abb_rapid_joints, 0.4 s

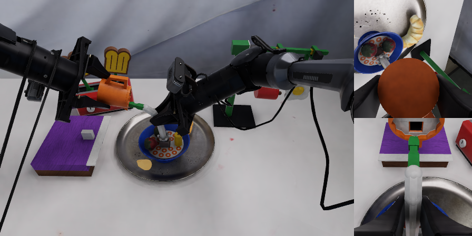R joints 28 128 -95 65 56 -101, 412 40 131, 4 83 -56, 100 -5 0, 15. L joints -5 102 -78 -49 54 -46, 418 145 198, 35 -62 -71, 81 -18 56, 53. Camera 17 -5 497, 73 0 -68, -1 -100 -1
T_ROB_R: MoveAbsJ [28.4,127.8,-94.5,65.2,56.0,-100.9], vmax, fine, tool0;
T_ROB_R: g_MoveTo 14.6;
T_ROB_L: MoveAbsJ [-5.3,102.0,-78.1,-48.9,54.3,-45.8], vmax, fine, tool0;
T_ROB_L: g_MoveTo 52.6;

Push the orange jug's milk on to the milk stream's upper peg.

T_ROB_R: g_MoveTo 0.0;
T_ROB_L: MoveAbsJ [-5.5,102.8,-77.5,-49.0,54.1,-45.8], vmax, fine, tool0;
T_ROB_L: g_MoveTo 11.3;
